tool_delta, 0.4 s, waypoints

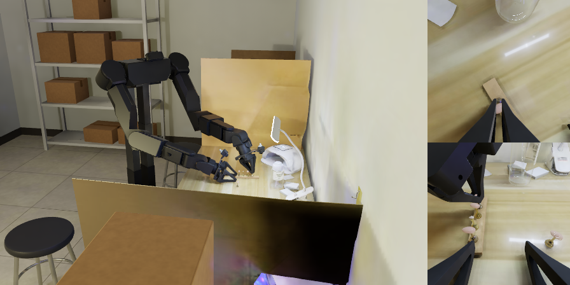R 96 779 1669, 92 38 -9, -10 0 -99, 60. L 181 762 1697, 35 90 -25, -58 0 -81, 6. Camera 797, 0 34 94, 100 0 0

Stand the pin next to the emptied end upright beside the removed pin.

R496500500500498501501 L502499494501503499494
